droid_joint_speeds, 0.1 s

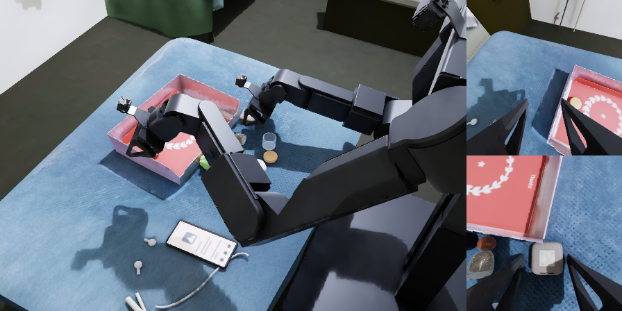R joints -14 1 10 -86 -3 -4 69, 484 -146 20, 51 6 -86, 11 -99 0, 68. L joints 45 -14 -44 72 26 53 -61, 625 206 152, 66 24 -71, 34 -94 0, 54. Camera 75 741 928, 31 -59 -74, -88 -47 0

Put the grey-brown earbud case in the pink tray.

[-0.01, 0.00, 0.01, 0.02, 0.00, 0.01, -0.01, 0.57, 0.00, 0.00, 0.00, 0.00, 0.00, 0.00, 0.00, 0.45]
